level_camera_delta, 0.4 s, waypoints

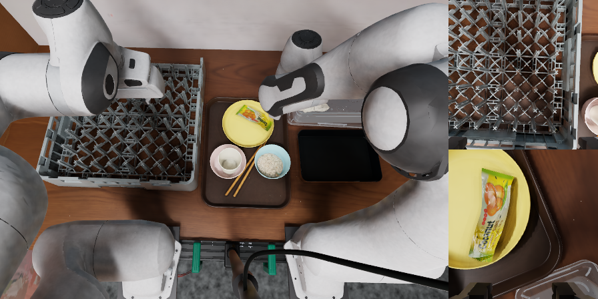R 191 790 446, 0 100 0, 41 0 91, 42. L -233 573 322, 0 100 1, 100 0 1, 78. Camera 911, 0 95 32, 100 0 0

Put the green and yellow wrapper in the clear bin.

R406547492500516500499
